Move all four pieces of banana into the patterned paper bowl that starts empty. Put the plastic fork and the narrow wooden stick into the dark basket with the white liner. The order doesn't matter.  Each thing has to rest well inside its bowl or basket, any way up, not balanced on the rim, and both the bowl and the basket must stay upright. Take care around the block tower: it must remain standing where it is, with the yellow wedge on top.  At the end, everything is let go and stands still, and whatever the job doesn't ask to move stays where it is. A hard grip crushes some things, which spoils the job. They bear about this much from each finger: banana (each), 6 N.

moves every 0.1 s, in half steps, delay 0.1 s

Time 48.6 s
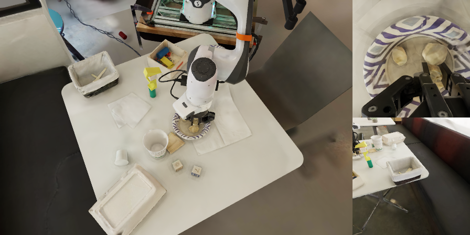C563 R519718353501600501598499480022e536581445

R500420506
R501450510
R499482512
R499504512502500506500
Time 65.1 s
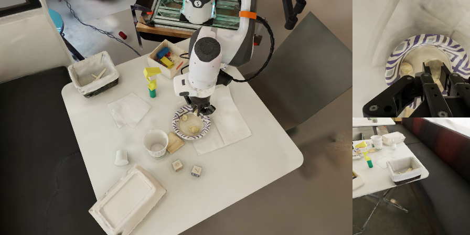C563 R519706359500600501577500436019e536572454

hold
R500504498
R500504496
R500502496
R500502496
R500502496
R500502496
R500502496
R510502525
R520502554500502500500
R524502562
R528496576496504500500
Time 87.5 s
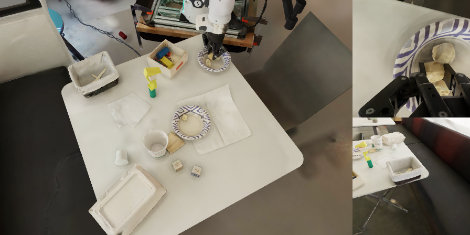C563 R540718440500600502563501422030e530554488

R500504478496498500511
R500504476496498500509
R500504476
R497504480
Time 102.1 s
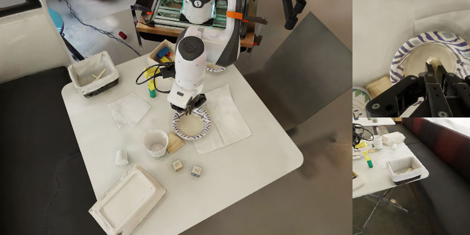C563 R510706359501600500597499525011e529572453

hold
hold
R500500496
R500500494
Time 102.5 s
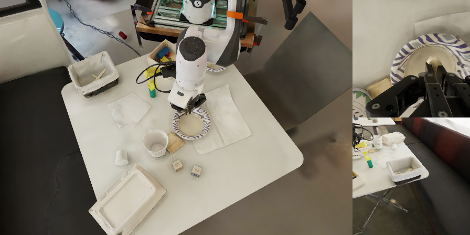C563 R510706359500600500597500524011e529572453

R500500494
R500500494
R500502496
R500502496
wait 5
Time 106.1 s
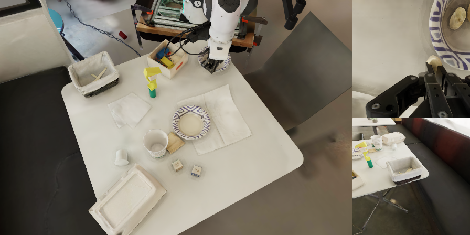C563 R539708412499600504580499560011e531555483

R538502579492484497500
R540508583492482497500
R533508569492486497500
R524516552492490497500
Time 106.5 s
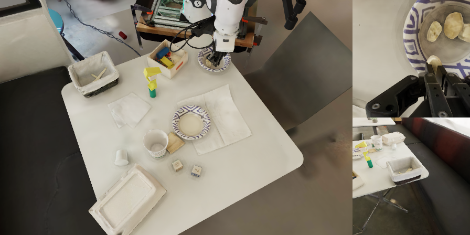C563 R544710422499600504575499566011e531554488

R515522535492494497500
R510528527494496498500
R510530523494496498500
R511530519
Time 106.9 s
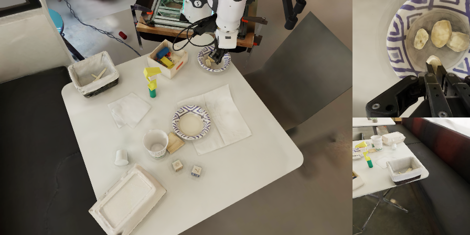C563 R546713427499600502573499568011e532554487

R509524515
R507522511
R505520508
R506518506
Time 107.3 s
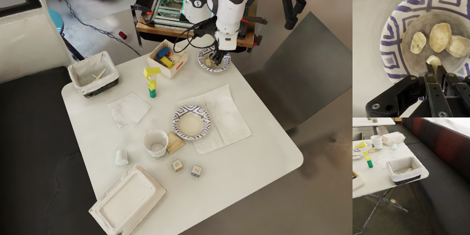C563 R547717428499600502572500569011e533555483

R506520506
R504516504
R502512504
R502506502
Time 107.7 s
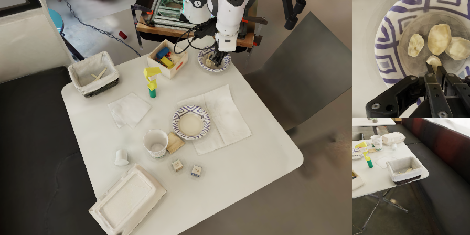C563 R547720429499600502573499569011e535556480

R500502500496498498511
R500498498496498498511
R500498498496498498509
hold
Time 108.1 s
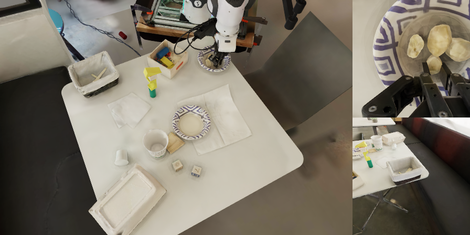C563 R547720429499600502573500569021e535557479

hold
R500500506
R498500506
R498500504
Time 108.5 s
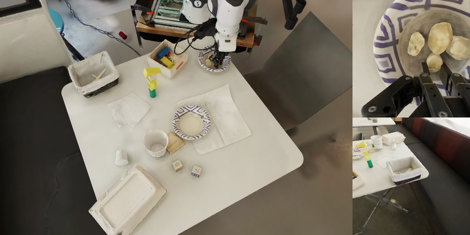C563 R548720429500600501572500569022e535557479

hold
hold
hold
hold
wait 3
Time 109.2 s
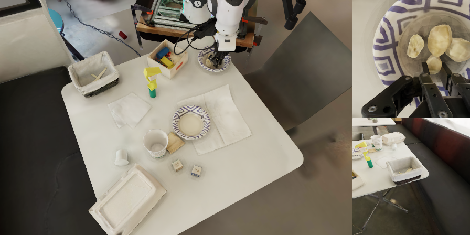C563 R547720429500600500572500569022e534556482

R500466500
R500436500
R498394506
R495362514
R492340523
R488332531
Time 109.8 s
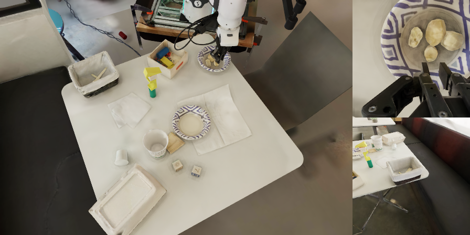C563 R548706428500600502571498570022e529553497

R486374531
R486422527
R486466523
R487492517502502506500
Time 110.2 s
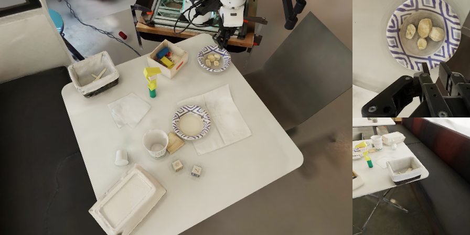C563 R548690430502600499571499570022e522552518

R487500511502502506500
R487500507502502506500
R490498503
R494496502
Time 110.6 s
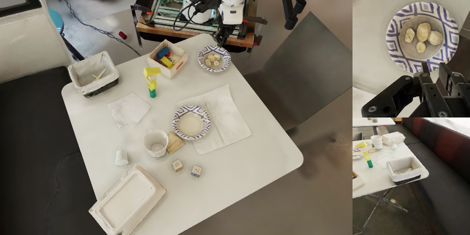C563 R547691432500600500571500570022e521552520

R496496500
R500496498
R502496498
hold
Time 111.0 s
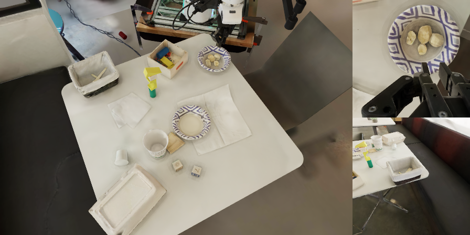C563 R546691432500600500572500569022e521552521

hold
hold
hold
hold
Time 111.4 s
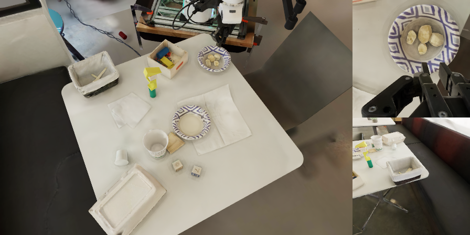C563 R546690432500600500572500569022e520552521

hold
hold
hold
hold
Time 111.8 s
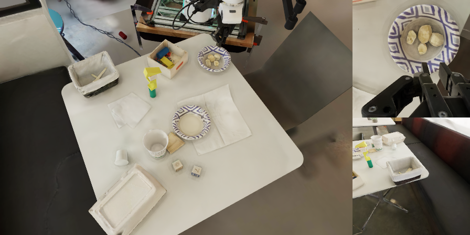C563 R546690432500600500572500570022e520552521

hold
hold
hold
hold
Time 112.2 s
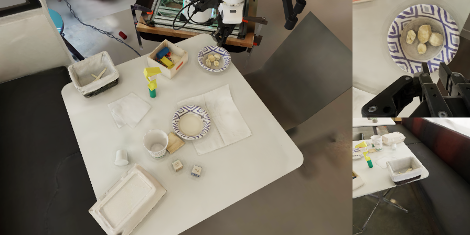C563 R546690432500600500572500570022e520552521

hold
hold
hold
hold
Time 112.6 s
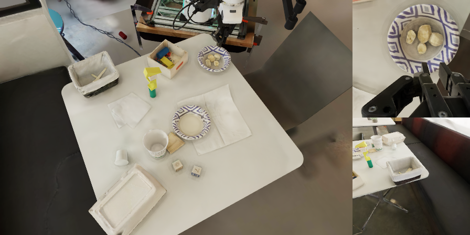C563 R546690432500600500572500570022e520552521

done
